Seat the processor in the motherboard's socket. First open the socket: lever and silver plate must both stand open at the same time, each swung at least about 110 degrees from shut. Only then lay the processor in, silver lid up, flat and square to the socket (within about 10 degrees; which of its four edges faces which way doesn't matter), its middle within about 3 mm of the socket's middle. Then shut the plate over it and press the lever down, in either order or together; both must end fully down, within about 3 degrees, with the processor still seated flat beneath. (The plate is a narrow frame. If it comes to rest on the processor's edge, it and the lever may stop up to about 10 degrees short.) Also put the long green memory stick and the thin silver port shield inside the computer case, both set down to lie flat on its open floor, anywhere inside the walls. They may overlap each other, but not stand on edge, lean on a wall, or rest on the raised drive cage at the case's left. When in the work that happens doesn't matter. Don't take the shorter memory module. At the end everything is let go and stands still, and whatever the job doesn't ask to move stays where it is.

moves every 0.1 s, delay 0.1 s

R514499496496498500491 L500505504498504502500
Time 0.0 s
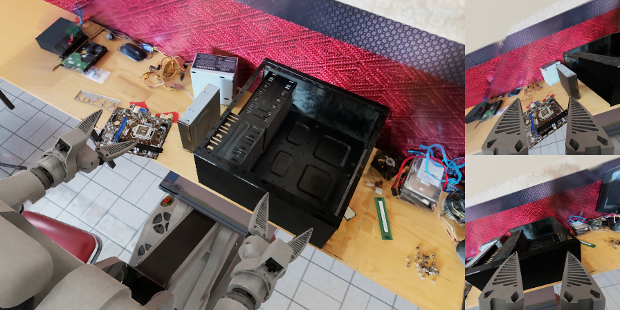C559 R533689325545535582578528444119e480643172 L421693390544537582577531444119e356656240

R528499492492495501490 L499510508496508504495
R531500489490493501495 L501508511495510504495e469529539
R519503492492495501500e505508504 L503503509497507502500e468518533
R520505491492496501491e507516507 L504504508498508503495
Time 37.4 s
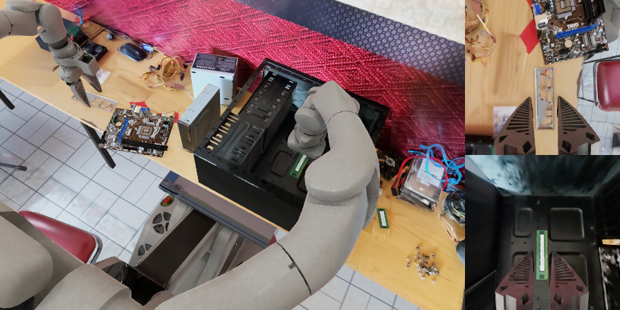C559 R557735388511598518586500450045e543623298 L373737453506600498464500407065e369609382

L501502499
hold
Le504502501
Le504502501
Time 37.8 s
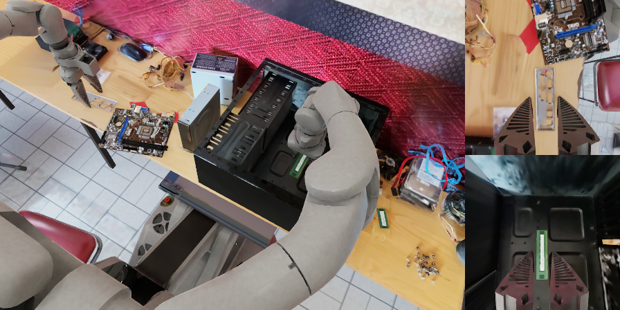C559 R557735388511598518586500450045e543623298 L373738452506600498464500407065e370609382

L502498502
hold
L497501499
L498501499
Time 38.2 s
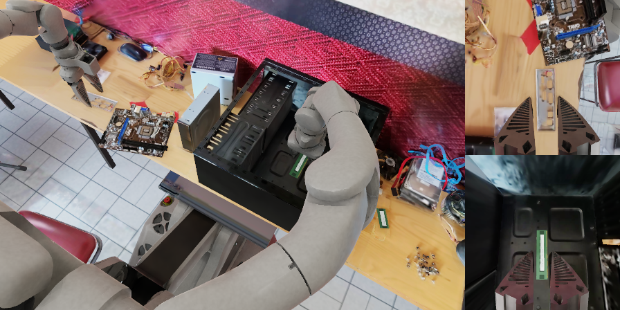C559 R557735388511598518586500450045e543623298 L374738453507600498464501407065e370609382

hold
hold
hold
hold
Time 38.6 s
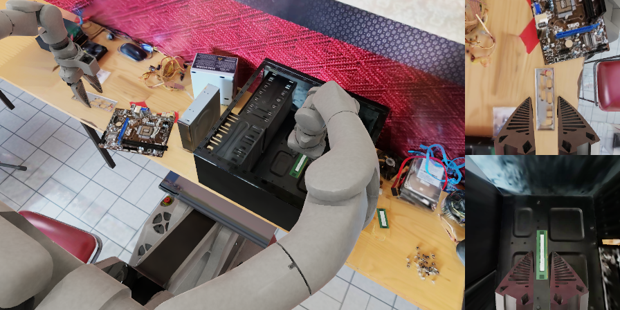C559 R557735388511598518586500450045e543623298 L373738453506600498464500407065e371609382

L500500500500501500476
L500500500500501500476
L500501499500500500490
hold
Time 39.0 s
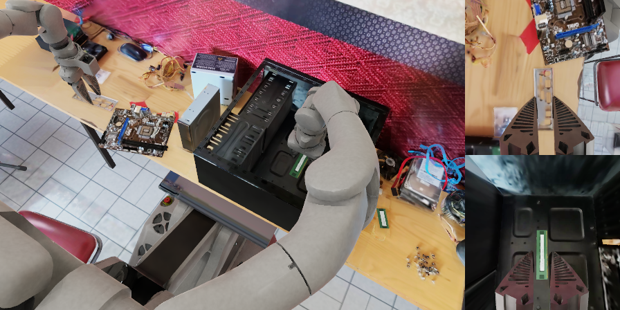C559 R557735388511598518586500450045e543623298 L374738453507600498463501407040e371609382

hold
hold
hold
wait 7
L498500500500500500520
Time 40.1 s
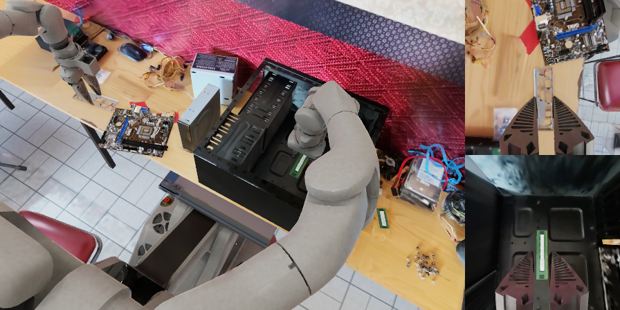C559 R557735388511598518586500450045e543624298 L374738453507600498463501407040e371609382

L498500500500500500520
L499500499500500500512
hold
L499500500
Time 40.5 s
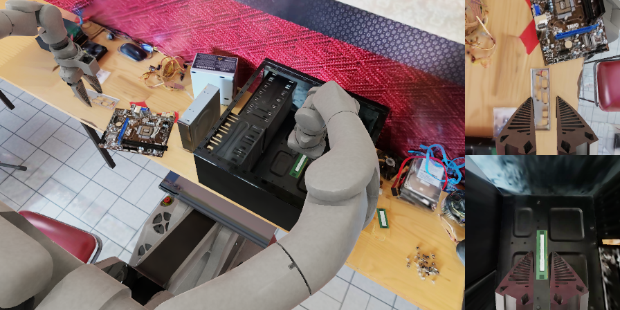C559 R557735388511598518586500450045e543624298 L374738452507600498463501407058e370609382

L498501501
L498502501
L501502500
L501502499
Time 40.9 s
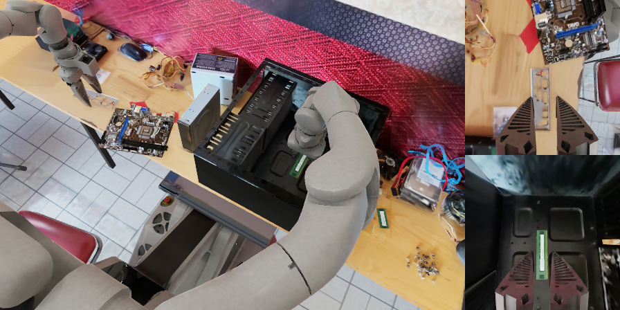C559 R557735388511598518586500450045e543624298 L373738453507600498464501407058e371609382

L500500500
hold
hold
hold
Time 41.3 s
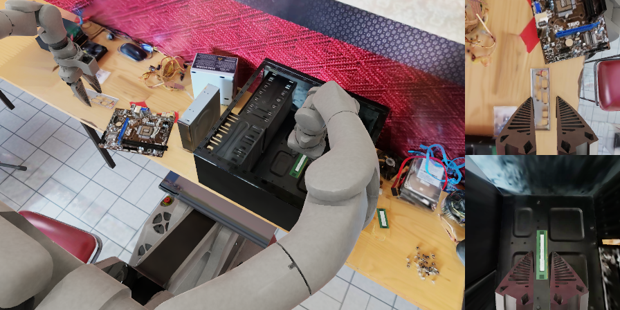C559 R557735388511598518586500450045e543624298 L373738453507600498464501407058e371609382

hold
L501498499
L501496499
L501495499
L500497502
L500499504
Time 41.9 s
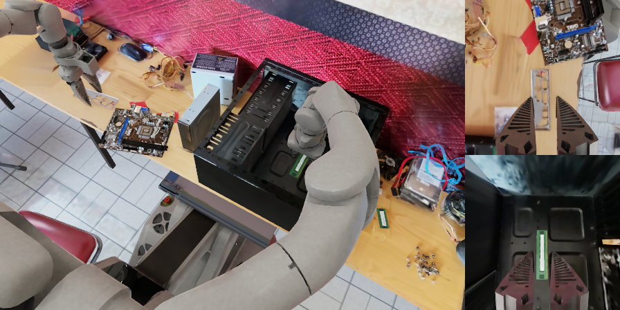C559 R557735388511598518586500450045e543624298 L373737453507600498463501407058e371609382

L503500505
L505500504
L504501505
L504501504e515514503
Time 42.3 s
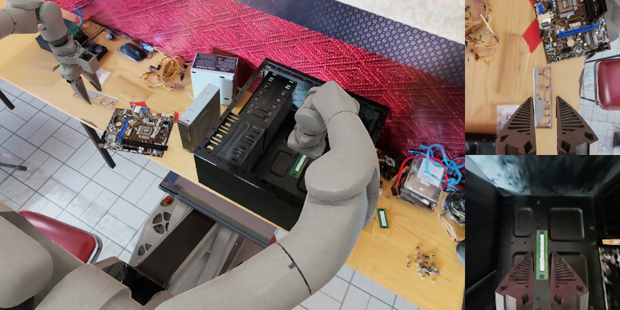C559 R557735388511598518586500450045e543624298 L373737455506600498464501407058e373611383

L503503501e512512502
L505501504
L505501503e502508500
L502502500
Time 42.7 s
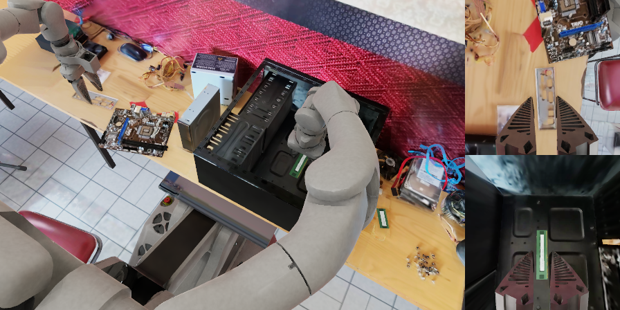C559 R557735388511598518586500450045e543624298 L374738456506600498464500407058e377614384

L502502500
L502502500e502507500
L502501501
L503500501e500505500
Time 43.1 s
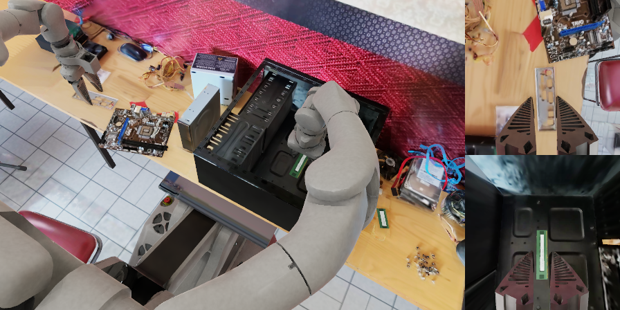C559 R557735388511598518586500450045e543624298 L374739455506600498464500407059e378615384

L503500501
hold
hold
hold
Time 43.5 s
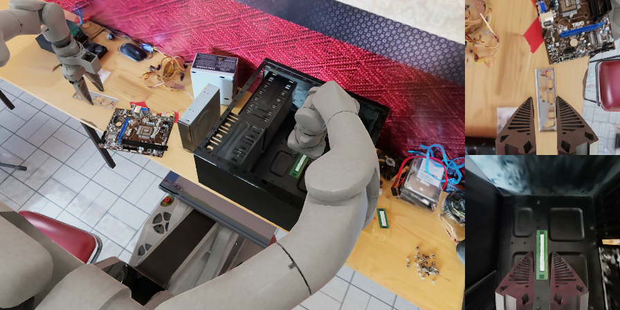C559 R557735388511598518586500450045e543624298 L374738456507600498463501407059e378615384

Le504506500
L500500500e504506500
L500499500499502501482
L500500500499501500482
L502501500500500499492e496499500
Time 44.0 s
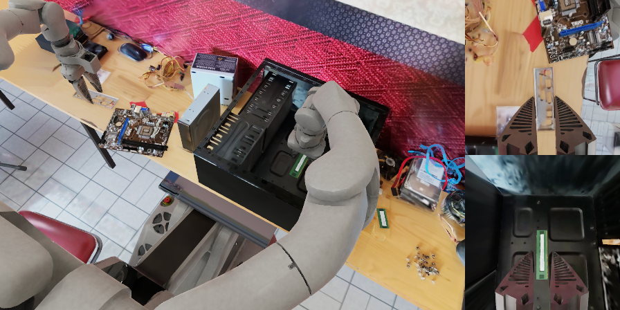C559 R557735388511598518586500450045e543624298 L374738456507600497463500407048e380617384

L500501499500500500495e494495500
L498501498500500500495
L498500498500500500495
L498500499499500501505
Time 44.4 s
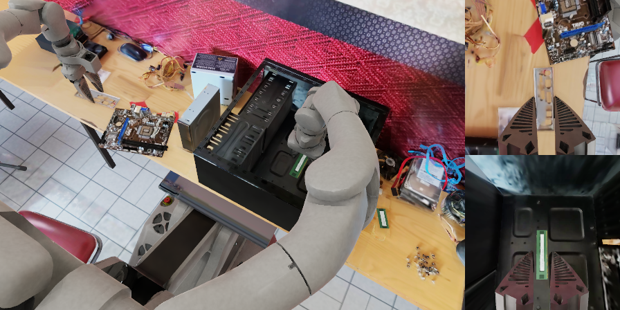C559 R557735388511598518586500450045e543624298 L375738456508600498463501407046e378616384

L498501499e504504500
hold
L497501498
L497500498
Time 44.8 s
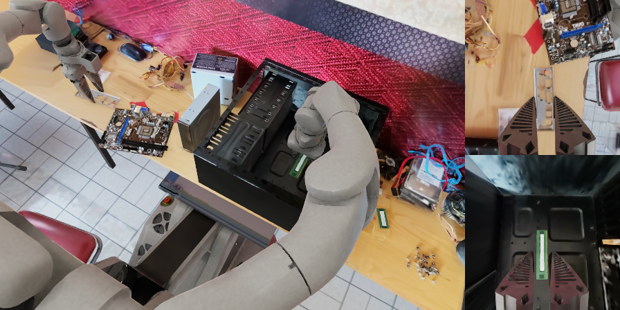C559 R557735388511598518586500450045e543624298 L375738456507600498463501407046e379617384

L498500498
L498500499
L498500499
L498500499
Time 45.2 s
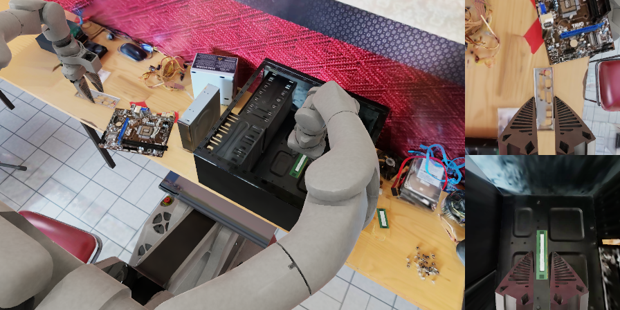C559 R557735388511598518586500450045e543623298 L375738456507600498463500407046e377614384

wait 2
R500485500 L500482498
R500470499 L502464497
R502453495503496499500 L519451494501498497500
R502444492506493498500 L531451486501497496500
R505438490507493497500 L540451481501497495500
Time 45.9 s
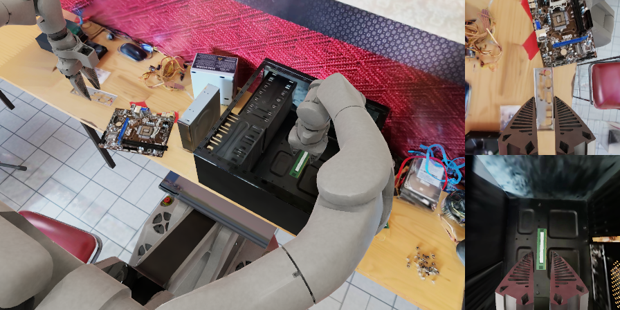C559 R556727385510598517588499452045e545618295 L375730452506600496463498407046e372603382

R507437489507493497500e518478462 L542452480501497496500
R509438485506491498500e516484461 L542453479500497496500
R510444478505491498500 L541454478500498496500e475476480
R517452472506489498500 L540455476500498496500e477481481
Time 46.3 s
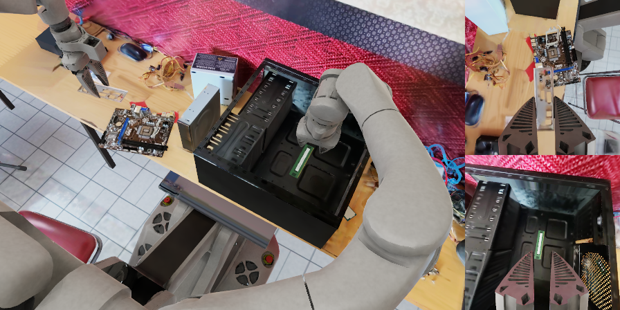C559 R557702378511596527593500464045e554608278 L393712440512599495467499406046e360585374

R522456468506488499500 L538458475500497497500
R525473466504490500505 L533464480500497498500
R524485470503492500505 L529469483500498498500
R523492471502493500500 L526473485500498498500
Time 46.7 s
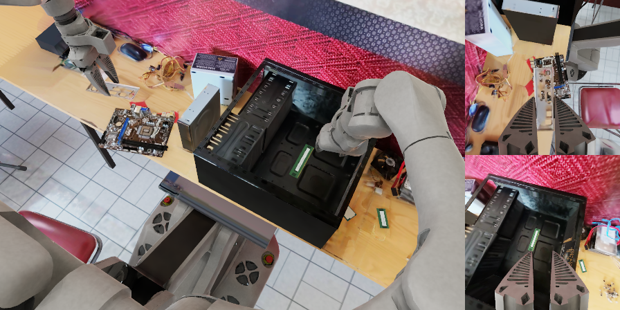C559 R565689366507594534598500479048e557606263 L406698430515599495470500405046e354578368

R516494481501495500500 L519479491
R515497481501495500500 L520482491500499498500
R518498477502494500500 L526481487499499498500
R522499471501494500500 L529479484499498498500
